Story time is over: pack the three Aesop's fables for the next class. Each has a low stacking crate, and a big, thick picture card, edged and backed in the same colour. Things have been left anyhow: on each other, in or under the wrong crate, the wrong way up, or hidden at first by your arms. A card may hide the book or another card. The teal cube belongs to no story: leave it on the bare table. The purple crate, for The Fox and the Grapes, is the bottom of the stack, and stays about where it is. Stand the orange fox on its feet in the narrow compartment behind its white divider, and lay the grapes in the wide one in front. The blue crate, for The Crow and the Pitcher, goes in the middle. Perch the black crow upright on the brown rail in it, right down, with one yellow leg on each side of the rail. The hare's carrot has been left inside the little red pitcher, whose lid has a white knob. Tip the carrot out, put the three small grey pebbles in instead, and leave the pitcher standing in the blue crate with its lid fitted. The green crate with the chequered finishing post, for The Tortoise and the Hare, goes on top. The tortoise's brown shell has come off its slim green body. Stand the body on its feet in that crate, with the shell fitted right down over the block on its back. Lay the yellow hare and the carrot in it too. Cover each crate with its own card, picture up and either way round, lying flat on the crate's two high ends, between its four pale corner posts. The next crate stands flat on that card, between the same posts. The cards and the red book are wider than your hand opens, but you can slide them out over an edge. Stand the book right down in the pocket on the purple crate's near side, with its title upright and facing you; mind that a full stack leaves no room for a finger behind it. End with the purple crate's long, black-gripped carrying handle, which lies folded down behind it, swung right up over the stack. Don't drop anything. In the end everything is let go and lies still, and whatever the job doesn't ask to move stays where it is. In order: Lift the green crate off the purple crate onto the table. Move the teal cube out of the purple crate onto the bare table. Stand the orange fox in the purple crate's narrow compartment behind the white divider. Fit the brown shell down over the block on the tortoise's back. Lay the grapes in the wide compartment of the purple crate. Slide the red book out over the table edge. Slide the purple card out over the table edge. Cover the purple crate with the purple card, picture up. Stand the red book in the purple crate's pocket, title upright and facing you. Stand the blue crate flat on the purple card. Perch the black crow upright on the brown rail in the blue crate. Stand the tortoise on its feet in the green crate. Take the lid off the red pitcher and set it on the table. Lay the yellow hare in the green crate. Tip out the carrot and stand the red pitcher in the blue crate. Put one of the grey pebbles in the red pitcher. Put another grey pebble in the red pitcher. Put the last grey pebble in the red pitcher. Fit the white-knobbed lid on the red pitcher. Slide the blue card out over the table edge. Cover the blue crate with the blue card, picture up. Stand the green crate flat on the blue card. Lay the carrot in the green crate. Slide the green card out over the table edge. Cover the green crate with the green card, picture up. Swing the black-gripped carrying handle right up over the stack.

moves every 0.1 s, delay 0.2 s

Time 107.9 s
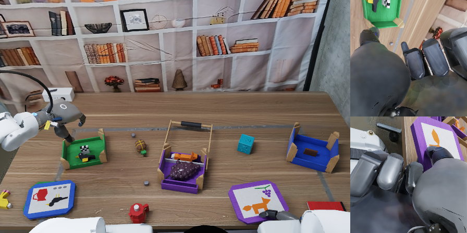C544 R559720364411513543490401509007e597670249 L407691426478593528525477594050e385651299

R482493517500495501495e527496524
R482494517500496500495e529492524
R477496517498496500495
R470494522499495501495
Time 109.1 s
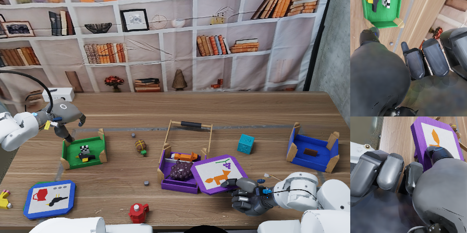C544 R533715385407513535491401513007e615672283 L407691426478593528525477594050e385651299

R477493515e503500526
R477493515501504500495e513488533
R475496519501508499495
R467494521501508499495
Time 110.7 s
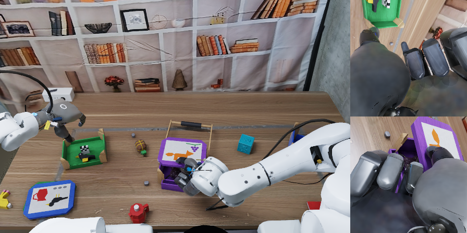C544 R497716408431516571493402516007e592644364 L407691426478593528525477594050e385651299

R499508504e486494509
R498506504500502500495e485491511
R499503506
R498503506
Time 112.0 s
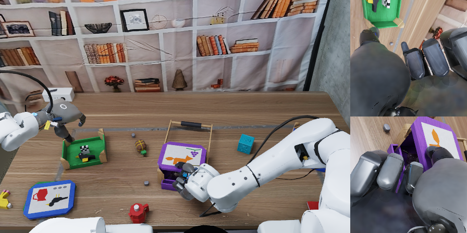C544 R496722409434517573494402517007e585643367 L407691426478593528525477594050e385651299

R500499502
hold
hold
hold
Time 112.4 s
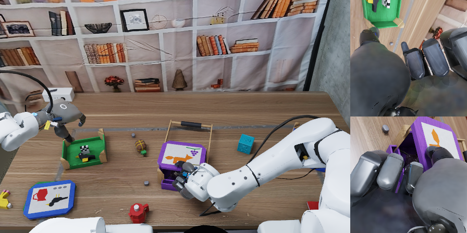C544 R496722409434517573494402517007e585643367 L407691426478593528525477594050e385651299

hold
R501501500
R502502500
R502505499
R501508499
R501507498e496498502
R501507498e495497503
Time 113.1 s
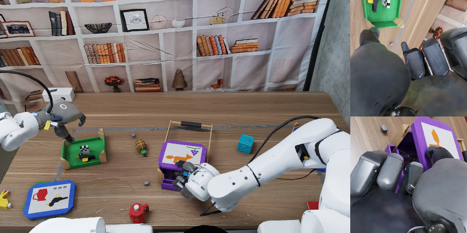C544 R497723410434516574494402517007e585643367 L407691426478593528525477594050e385651299

R500506500
R500505500
R500507498
R500509498
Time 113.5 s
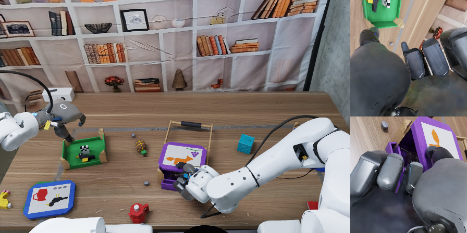C544 R497725410434516574494401516007e584643367 L407691426478593528525477594050e385651299

R500508498
R500507498
R500506498
R501507498
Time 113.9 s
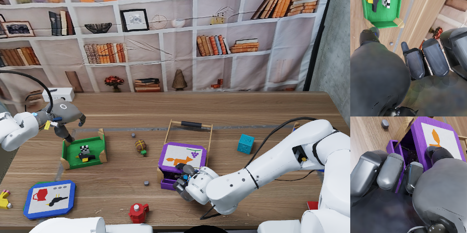C544 R496726410434516573494401516007e584644366 L407691426478593528525477594050e385651299

R501506498
R501505498
R501503498
R501502498
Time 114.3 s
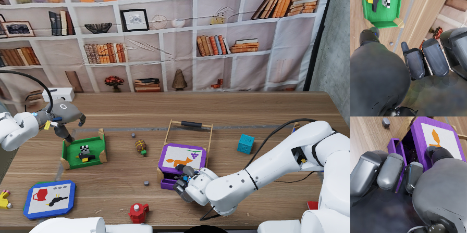C544 R496728410434516573494401516007e583645366 L407691426478593528525477594050e385651299

R501502498
R501502498
R500502499
R500501499
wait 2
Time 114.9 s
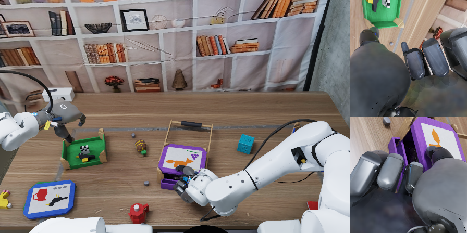C544 R497729410434516573494402517007e583645366 L407691426478593528525477594050e385651299

hold
R500500500501499500514
R500500500501499500514
R500500500500500500509
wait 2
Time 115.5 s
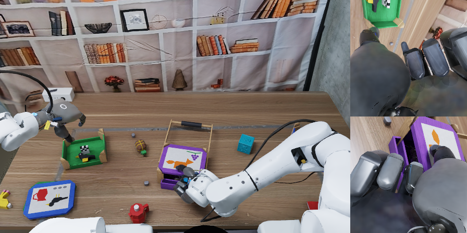C544 R497729409434516573494402516016e584645366 L407691426478593528525477594050e385651299

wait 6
R504500495
R509500490
R512501486
R512501485
R511500486
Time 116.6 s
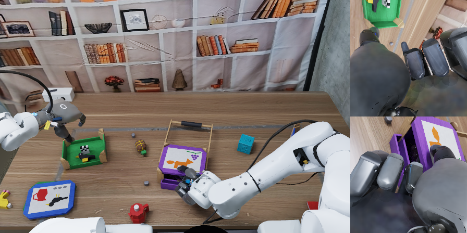C544 R500728407434516573494401516016e585645365 L407691426478593528525477594050e385651299

R511501486
R517500483
R523501480
R530502479500502500506
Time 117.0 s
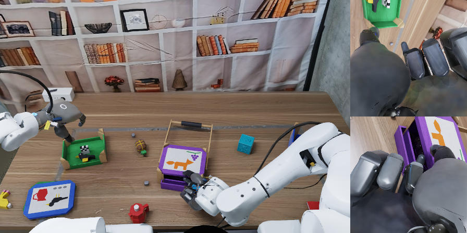C544 R505728401434516573494401516016e589645364 L407691426478593528525477594050e385651299

R533502480501503500506
R534502480500503500500e527506481
R523503485e521506483
R525506484499503500505
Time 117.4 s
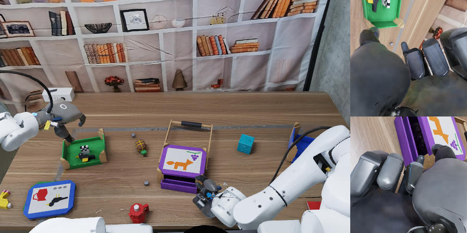C544 R517727395436513576496401513021e597645360 L407691426478593528525477594050e385651299

R528502483500503500505
R535504479500503500500
R524505484
R524505484499503500500
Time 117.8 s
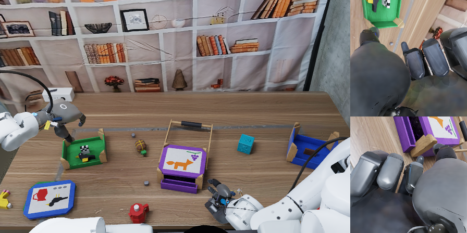C544 R529727390439512578497401513025e607646352 L407691426478593528525477594050e385651299

R527500484500503500500
R535504479499504500500
R524504485e524502466
R523504485499504500508e522504463
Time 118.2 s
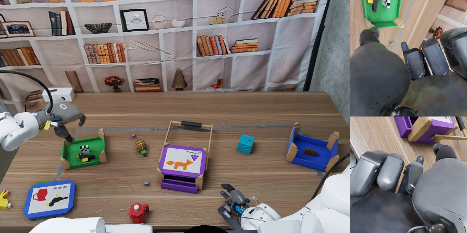C544 R539727385442511581498401512025e616645342 L407691426478593528525477594050e385651299

R530503483500506500508
R534505479500507500500
R523504485499504500500
R522504485499505499505e512501468
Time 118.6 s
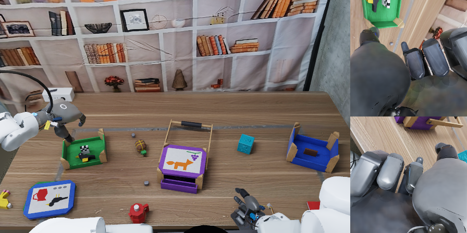C544 R549727381448509585499401510032e623645331 L407691426478593528525477594050e385651299

R528501484501508500505e512502464
R535505479499510500500
R522505484499506500500
R521503486500507500500
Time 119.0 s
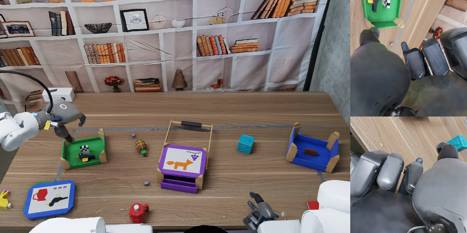C544 R561727375457509590500400510036e628645320 L407691426478593528525477594050e385651299

R527503483500510499500
R533504480500513499500e506507458
R522505485499508500500
R523505484499509500500
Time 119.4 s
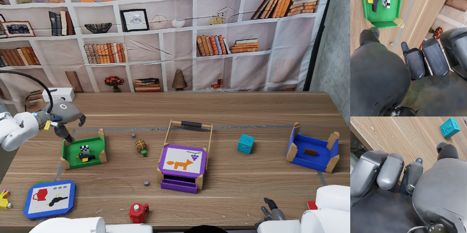C544 R571728371469508595500400508036e630646310 L407691426478593528525477594050e385651299

R528502484501513500500
R530503481501514499500e498510452
R536503478500517499500e495512443
R543504474500520498500e490513435
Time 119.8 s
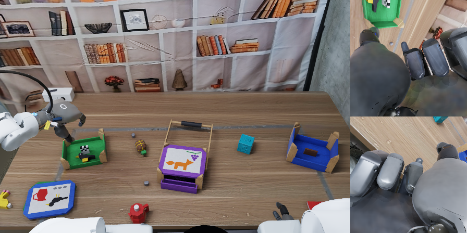C544 R578728368479507597501400507036e630648299 L407691426478593528525477594050e385651299

R541503476500518498500e490510443
R548504473500521498500e486511440
R550504473500523497500e482513442
R534504480499516498500
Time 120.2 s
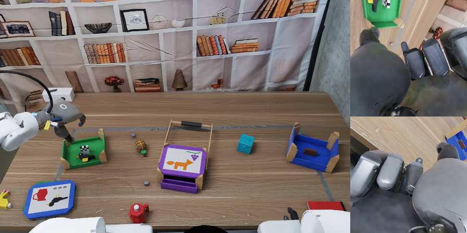C544 R588729363498505600503400505036e628653284 L407691426478593528525477594050e385651299

R527505483500513499500
R530503484501516499500e481512469
R523504486500512499500
R524506486500513499500
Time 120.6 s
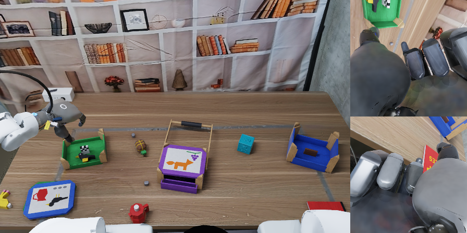C544 R603730356523504597502400503036e621658268 L407691426478593528525477594050e385651299

R529508485501517499500e475517476
R520507489500512499500e477513477
R519512489500512499500
R522517488501515499500
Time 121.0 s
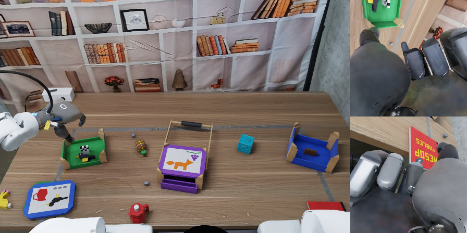C544 R611732352538503592501400502036e614664260 L407691426478593528525477594050e385651299

R516514492501512500500e470519486
R506514498501507500500e467518486
R504517497500507499500
R503518497500506499500
